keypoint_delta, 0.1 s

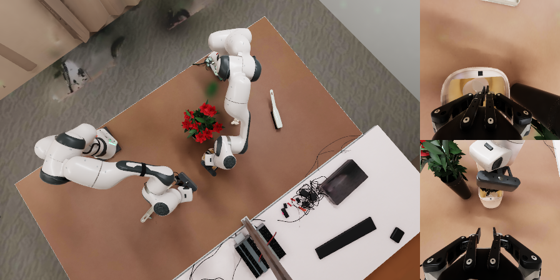R -131 1247 -69, 25 92 31, 72 4 -70, 37. L 1 1380 76, -28 95 12, -67 -28 68, 6. Camera 1472, 0 99 14, 100 0 0

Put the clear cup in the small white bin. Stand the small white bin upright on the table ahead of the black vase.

R500500500503500497497500503 L500500500491496510510504491
